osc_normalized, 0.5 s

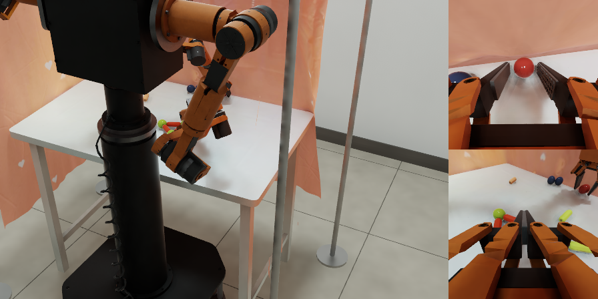R 400 66 67, 53 67 -52, 79 -62 0, 0. L 699 70 22, 54 -5 -84, -8 -100 0, 47. Camera -1054 -867 1056, 74 39 -55, 47 -88 0

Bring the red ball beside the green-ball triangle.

[0.000, 0.000, 0.000, 0.000, 0.000, 0.000, 1.00, 0.001, 0.006, 0.000, 0.000, 0.000, 0.000, 0.05]
